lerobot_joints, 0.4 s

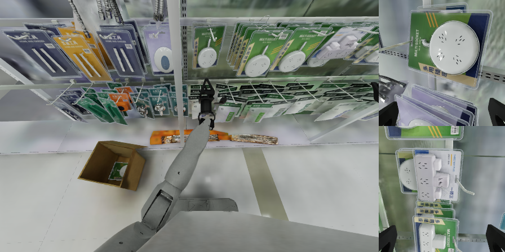R joints 35 -56 -50 112 20 8 20, 524 -616 925, 100 5 -4, 3 0 100, 89. L joints 12 -2 -29 -87 -91 31 -20, 680 -26 752, 86 2 51, 51 1 -86, 89. Torso joints -608. Base. Camera 160 59 1164, 54 0 -84, 0 -100 0
{"right_j1.pos": 34.5, "right_j2.pos": -56.0, "right_j3.pos": -49.8, "right_j4.pos": 111.6, "right_j5.pos": 20.4, "right_j6.pos": 7.8, "right_j7.pos": 20.1, "right_grip.pos": 99, "left_j1.pos": 12.4, "left_j2.pos": -1.9, "left_j3.pos": -29.0, "left_j4.pos": -87.0, "left_j5.pos": -91.0, "left_j6.pos": 30.8, "left_j7.pos": -20.5, "left_grip.pos": 99, "t1.pos": -608.5, "forward.pos": 0.0, "left.pos": 0.0, "turn_left.pos": 0.0}

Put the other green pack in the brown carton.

{"right_j1.pos": 34.5, "right_j2.pos": -56.0, "right_j3.pos": -49.8, "right_j4.pos": 111.6, "right_j5.pos": 20.4, "right_j6.pos": 7.8, "right_j7.pos": 20.1, "right_grip.pos": 99, "left_j1.pos": 15.5, "left_j2.pos": -2.6, "left_j3.pos": -29.4, "left_j4.pos": -84.1, "left_j5.pos": -90.2, "left_j6.pos": 31.3, "left_j7.pos": -21.3, "left_grip.pos": 100, "t1.pos": -608.5, "forward.pos": -0.1, "left.pos": 0.0, "turn_left.pos": 0.0}
